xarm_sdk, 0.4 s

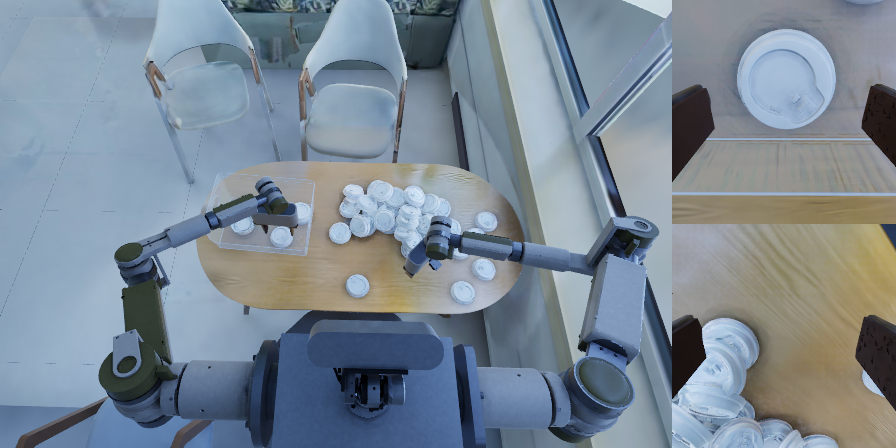R 390 -205 128, 0 -1 -100, -71 70 0, 84. L 525 260 71, 0 1 -100, -8 -100 -1, 84. Camera -18 35 1268, 43 2 -90, 3 -100 -1
right.set_servo_cartesian([390.0, -205.4, 128.2, -179.9, -0.3, -134.5])
right.set_gripper_position(850)
left.set_servo_cartesian([525.1, 260.3, 71.2, -179.5, 0.1, -4.5])
left.set_gripper_position(850)

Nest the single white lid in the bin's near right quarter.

right.set_servo_cartesian([390.3, -235.3, 142.8, -179.8, -0.1, -134.9])
left.set_servo_cartesian([525.0, 260.1, 71.4, -179.5, 0.1, -4.5])
